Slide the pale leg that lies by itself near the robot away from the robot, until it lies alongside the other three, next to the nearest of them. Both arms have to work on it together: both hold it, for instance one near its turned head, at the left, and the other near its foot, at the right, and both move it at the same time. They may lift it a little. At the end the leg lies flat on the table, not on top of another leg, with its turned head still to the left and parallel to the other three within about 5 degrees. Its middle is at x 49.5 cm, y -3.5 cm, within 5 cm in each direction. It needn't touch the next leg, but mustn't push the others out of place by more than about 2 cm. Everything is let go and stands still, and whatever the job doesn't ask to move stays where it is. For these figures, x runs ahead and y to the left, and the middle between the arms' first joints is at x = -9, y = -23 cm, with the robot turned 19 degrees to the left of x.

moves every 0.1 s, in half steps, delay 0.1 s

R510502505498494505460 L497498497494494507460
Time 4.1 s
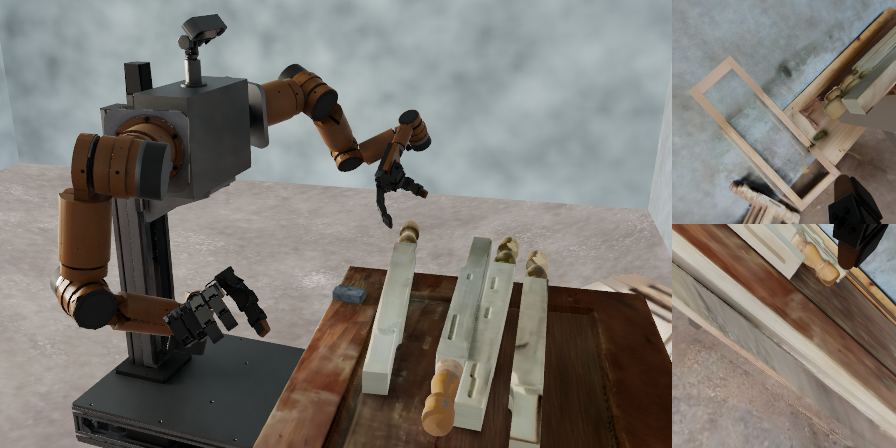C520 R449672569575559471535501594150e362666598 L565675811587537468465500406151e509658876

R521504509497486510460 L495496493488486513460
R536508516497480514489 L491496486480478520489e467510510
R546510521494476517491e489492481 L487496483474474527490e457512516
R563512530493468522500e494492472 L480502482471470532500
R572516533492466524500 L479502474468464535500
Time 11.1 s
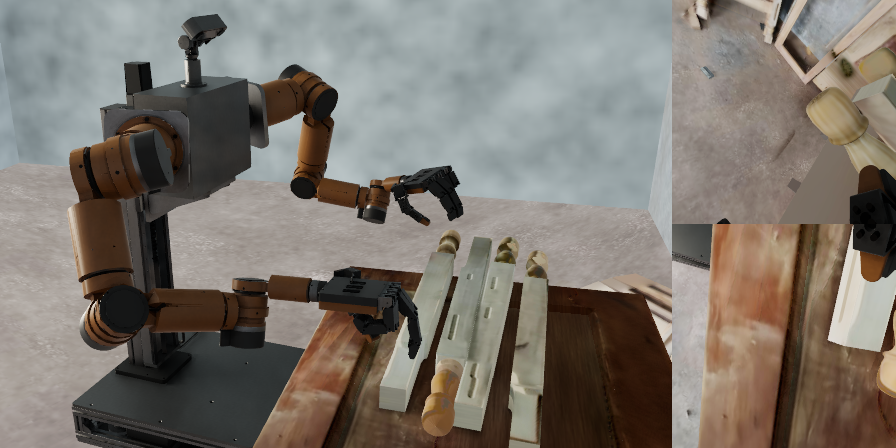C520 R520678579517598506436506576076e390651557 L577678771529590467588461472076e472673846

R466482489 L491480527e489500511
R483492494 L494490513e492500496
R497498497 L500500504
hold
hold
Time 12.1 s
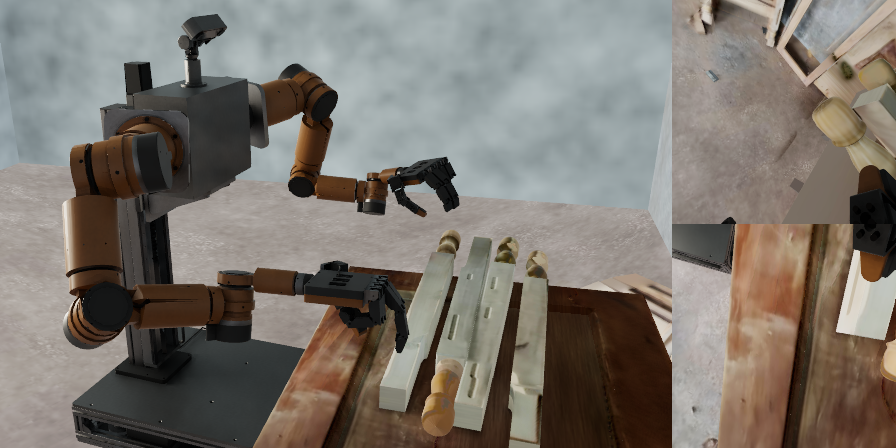C520 R514674577516598506436506576076e385648554 L575674776529590468588461472076e469673850

hold
hold
hold
hold
hold
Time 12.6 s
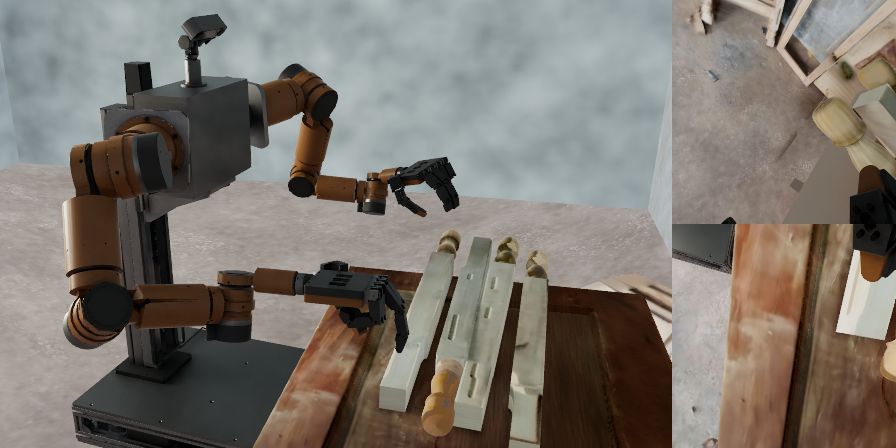C520 R514674577516598506436506576076e385648554 L575674776529590468588461472076e469673850

done
